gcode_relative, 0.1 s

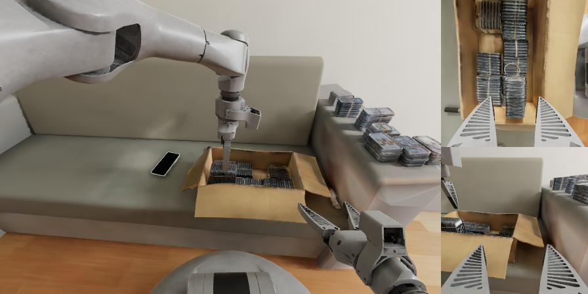R 337 -269 179, 92 -2 -38, -2 -100 2, 119. L 540 -1 187, 0 4 -100, -99 11 1, 89. Base. Camera 43 24 629, 79 0 -61, -1 -100 -1

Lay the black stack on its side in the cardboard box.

T1 G91 G1 X0.0 Y0.0 Z0.0 A0.0 B0.0 C0.0 S118.5
T2 G91 G1 X1.8 Y-0.2 Z11.3 A0.0 B-0.3 C0.0 S90.3
